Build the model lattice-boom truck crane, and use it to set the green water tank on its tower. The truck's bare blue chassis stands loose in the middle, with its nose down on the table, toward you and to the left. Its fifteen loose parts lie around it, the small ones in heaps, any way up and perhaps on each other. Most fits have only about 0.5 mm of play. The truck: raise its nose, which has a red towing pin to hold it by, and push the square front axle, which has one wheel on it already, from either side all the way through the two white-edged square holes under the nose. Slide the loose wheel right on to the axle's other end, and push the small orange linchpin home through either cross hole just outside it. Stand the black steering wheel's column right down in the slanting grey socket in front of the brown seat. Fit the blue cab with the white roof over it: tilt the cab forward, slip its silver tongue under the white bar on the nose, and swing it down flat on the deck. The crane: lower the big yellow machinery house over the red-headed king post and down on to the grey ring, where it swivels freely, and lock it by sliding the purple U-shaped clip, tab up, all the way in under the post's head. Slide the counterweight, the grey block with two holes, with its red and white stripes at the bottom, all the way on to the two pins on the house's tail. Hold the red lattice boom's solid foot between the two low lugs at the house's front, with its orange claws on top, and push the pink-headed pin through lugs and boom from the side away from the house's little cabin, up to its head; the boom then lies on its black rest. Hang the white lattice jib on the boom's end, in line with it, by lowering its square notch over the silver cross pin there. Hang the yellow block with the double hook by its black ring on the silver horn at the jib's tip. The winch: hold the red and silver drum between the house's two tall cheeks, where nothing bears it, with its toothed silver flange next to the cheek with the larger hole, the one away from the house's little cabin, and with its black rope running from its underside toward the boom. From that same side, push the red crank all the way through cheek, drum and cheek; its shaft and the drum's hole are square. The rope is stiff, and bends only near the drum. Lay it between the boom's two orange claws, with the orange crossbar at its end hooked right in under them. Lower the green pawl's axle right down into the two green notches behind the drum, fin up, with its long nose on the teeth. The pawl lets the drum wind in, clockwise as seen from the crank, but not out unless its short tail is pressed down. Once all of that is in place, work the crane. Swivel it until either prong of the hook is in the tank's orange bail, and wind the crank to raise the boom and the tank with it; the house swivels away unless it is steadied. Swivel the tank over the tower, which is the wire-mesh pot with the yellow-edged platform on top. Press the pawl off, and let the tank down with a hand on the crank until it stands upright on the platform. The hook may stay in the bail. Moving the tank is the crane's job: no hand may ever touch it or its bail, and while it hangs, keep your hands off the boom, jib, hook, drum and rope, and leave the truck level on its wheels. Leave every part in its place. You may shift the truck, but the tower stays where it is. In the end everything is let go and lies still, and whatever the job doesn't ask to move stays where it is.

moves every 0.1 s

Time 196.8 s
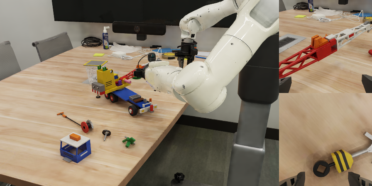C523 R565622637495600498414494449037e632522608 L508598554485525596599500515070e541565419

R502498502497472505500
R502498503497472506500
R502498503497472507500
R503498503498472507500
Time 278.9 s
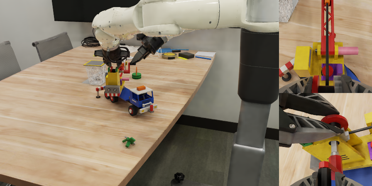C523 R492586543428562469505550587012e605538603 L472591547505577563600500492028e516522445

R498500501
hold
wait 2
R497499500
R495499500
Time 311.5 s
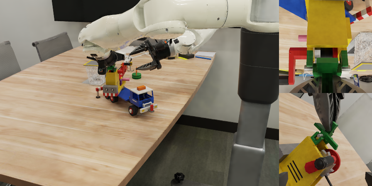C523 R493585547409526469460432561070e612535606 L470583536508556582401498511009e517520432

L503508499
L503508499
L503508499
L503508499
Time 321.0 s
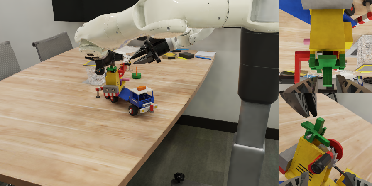C523 R493584547411542480465467588031e610536605 L469582530511558581401502512018e517519430

R499493496480515488500 L498493490497488485500
R499493496481515489500 L501497497497485480500
R499494496482516489500e492514494 L499498499496482478500
R499494496482517489500e490516492 L500500499496482477500
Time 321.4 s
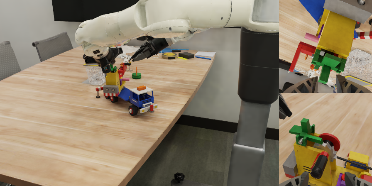C523 R493582546416553488485498599031e607540603 L469581528509559580406531488018e518519426

R500494495482516490500 L501500500496483477500
R499494496485514491500 L500501499496482478540
R499495497488513493500 L500500500496482478540
R499496499491510495500 L501501499497482477527
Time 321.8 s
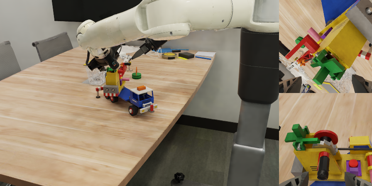C523 R493581545421561493505518598031e603543601 L469582528508561579425556465050e519520425

R499498499492508495500 L501500500497481478508
R499498500495506497500 L501501499496481478500
R499498499497503499500 L502500500497482478500
R499499500 L501501499497482478500
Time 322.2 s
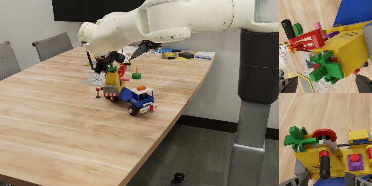C523 R493580544423564494513525596031e601544600 L469582528506562578466575443057e519521423

L500502499496482478500
L500501499496481478500
L500500500497481479500
L500501499497481479500
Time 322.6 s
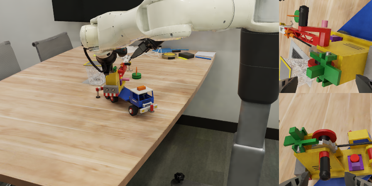C523 R493580544423564494514525596031e601545599 L470583527506564577509576436057e519520423

L499502498496480479500
L500501498496480479500
L500501499497481479500
L500501499497480479500
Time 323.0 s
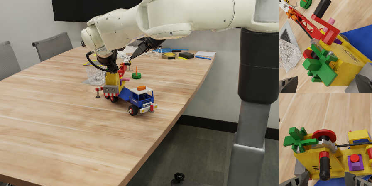C523 R493580544423564494514525596031e601545599 L469584527504567575551563441057e519519423

L499500500497480479500
L501500500498480479500e501508498
L500501500498479479500e501510498
L501501500498479478500
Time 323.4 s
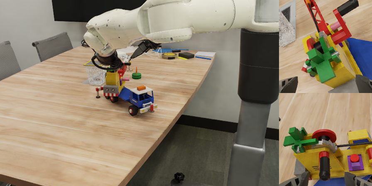C523 R493580544424564494514525596031e601545599 L469585526503568573580543458057e520521422

L500500500498480479500
L500500500498480480500
L500501499498480480500
L500502500499483484500
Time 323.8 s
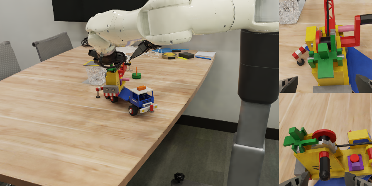C523 R493580544424564494514525596031e601545599 L470585526502570572599511487057e520523422

L500504500499486487500
L500512500499492492500
L499519500500497497500
L499518500
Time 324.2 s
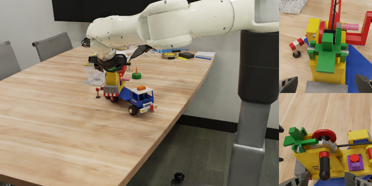C523 R493580544424564494514525596031e601545599 L470590526501570571600501497057e520525423

L500513499
L499505500
L499502500
hold
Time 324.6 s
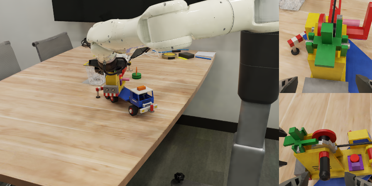C523 R493580544424564494514525596031e600545599 L470593526502570571600501497057e520526424

hold
R495505500 L500506505
R491510499 L500511510
R491511499 L501511510499500499500
R493509499 L500509507
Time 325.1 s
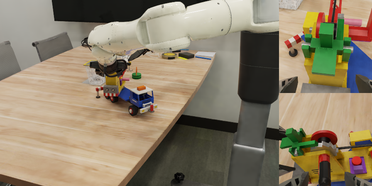C523 R490583544423564494514526596031e599546598 L470596529502570571600501497057e519528427

R494507500 L500507506
R495507500 L500507505
R497504500 L499503503
R497503499 L499503502
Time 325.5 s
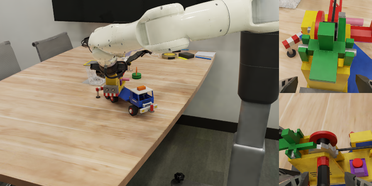C523 R488585544423564494514526596031e598547597 L470598531502571571600500497057e519529429

R497504499 L500503503
R496504499 L500504504
R496504500 L500504504
R496504500 L500504503
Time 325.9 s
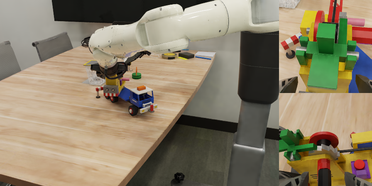C523 R486586544423564494514526596031e596547596 L470599533502571571600500497057e518530430

R498503500500500500470 L500503502500499500472
R500501500500500500470 L499501501500499500472
R500500499500500500484 L500500500500500499483
R500500499500500500489 L500500500500500499489
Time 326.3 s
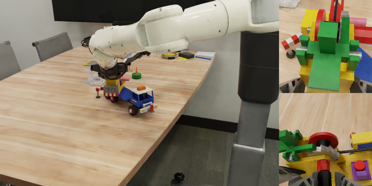C523 R486586544423564494514526596012e596547596 L470600533501571571600500498041e518530431

R501501500500500500489 L501500500500500500489
R501501500500500500489 L501500500500500500489
hold
hold
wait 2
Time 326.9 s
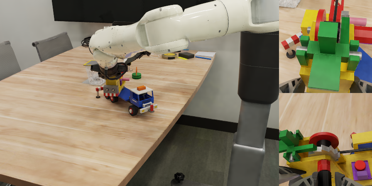C523 R486586544423564494514526596012e596548596 L470600533501571571600501498041e518530431

R500500500500502500490 L499500500500502500490
R499500499500504500490 L497500501500504500490
R498500496500504500490 L496500501500505500490
R497500496500504500490 L496500501500504500490
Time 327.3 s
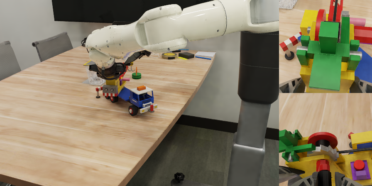C523 R485587543423564497518526595012e595548595 L469600533505571571600500493041e518530433

R497500497500504500490 L496500501500504500490
R498500498500505500490 L496500502500505501490
R498500499500505500490 L496500502500505501490
R497500498500505500490 L496500502500504501490
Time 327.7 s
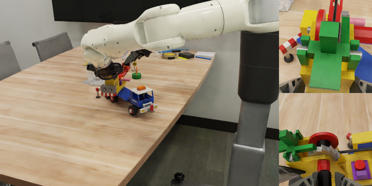C523 R485586542423564503525526593012e592550593 L468600533510570570599500486041e517530437

R498500499 L497500501
hold
hold
hold
L498500501500501501490
